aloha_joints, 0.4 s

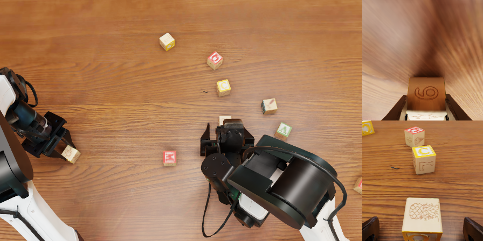R joints 50 123 24 67 46 23, 321 -57 19, 94 1 -35, 1 -100 0, 72. L joints 24 118 73 -68 13 -32, 263 324 28, -24 -37 -90, 85 -52 -1, 30. Camera 12 33 907, 35 2 -94, -1 -100 -2
[0.421, 2.055, 1.275, -1.178, 0.232, -0.567, 0.31, 0.879, 2.148, 0.422, 1.165, 0.802, 0.402, 0.72]

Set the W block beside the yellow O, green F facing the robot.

[0.419, 2.020, 1.295, -1.228, 0.236, -0.560, 0.16, 0.891, 2.092, 0.406, 1.115, 0.819, 0.413, 0.73]
